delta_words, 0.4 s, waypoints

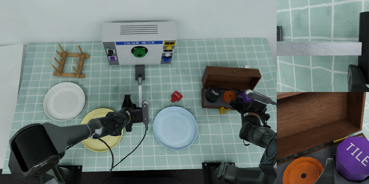R 427 787 284, 37 58 72, 89 0 -45, 61. L -39 818 259, 23 84 49, 1 50 -87, 18. Camera 858, -2 92 38, 100 2 0

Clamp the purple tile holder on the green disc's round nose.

R right 8 down 16 away 15 tipaway 0 open 1 L right 2 down 6 near 4 tipnear 1 close 18
